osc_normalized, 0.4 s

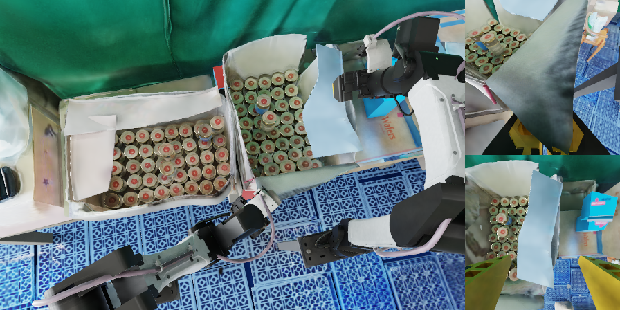R 357 -384 392, 46 -2 -89, -6 -100 0, 93. L 146 -96 229, 37 -66 -65, -88 -48 -2, 0. Camera 52 10 992, 31 -7 -95, -22 -98 0

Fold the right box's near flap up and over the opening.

[0.000, 0.000, 0.000, 0.000, 0.000, 0.000, -1.00, 0.166, -0.059, 0.266, 0.005, -0.011, -0.002, 1.00]
